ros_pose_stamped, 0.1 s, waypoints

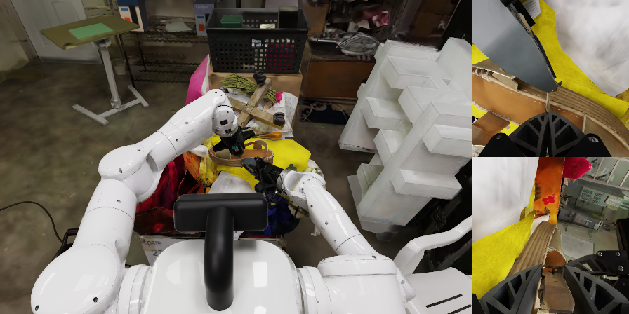R 561 -51 460, 62 77 -15, -15 31 94, 25. L 595 -29 467, 25 -25 -93, -24 92 -31, 2. Camera -162 -18 1173, 72 0 -69, 1 -100 0
right_pose: {position: {x: 0.5608, y: -0.0508, z: 0.4598}, orientation: {x: 0.137, y: 0.747, z: 0.573, w: 0.308}}
right_gripper: {position: 0.0245}
left_pose: {position: {x: 0.5955, y: -0.0292, z: 0.4674}, orientation: {x: -0.141, y: 0.973, z: -0.145, w: 0.107}}
left_gripper: {position: 0.0022}

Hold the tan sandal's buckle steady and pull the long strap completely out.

right_pose: {position: {x: 0.5610, y: -0.0503, z: 0.4588}, orientation: {x: 0.139, y: 0.747, z: 0.572, w: 0.309}}
right_gripper: {position: 0.0184}
left_pose: {position: {x: 0.5820, y: -0.0363, z: 0.4653}, orientation: {x: -0.133, y: 0.974, z: -0.149, w: 0.105}}
left_gripper: {position: 0.0000}
